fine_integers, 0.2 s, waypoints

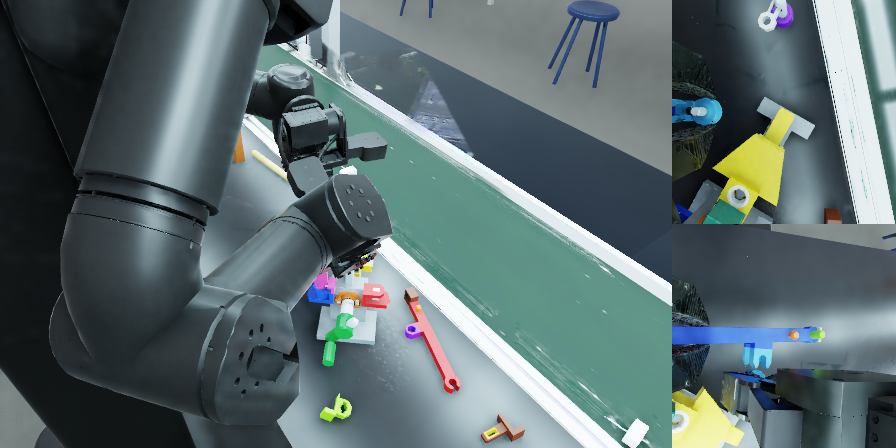R 120 -83 90, 6 55 -83, 100 -9 1, 16. L 178 -27 75, 2 -2 -100, -20 -98 2, 25. Camera -169 -601 717, 42 62 -66, 83 -56 0
12037,-8348,8953,-19810,-18196,-6040,1619,17814,-2658,7549,31070,-3141,327,2550

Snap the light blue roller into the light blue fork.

12063,-8358,8957,-19813,-18197,-6049,0,17713,-2606,7429,31090,-3123,310,20
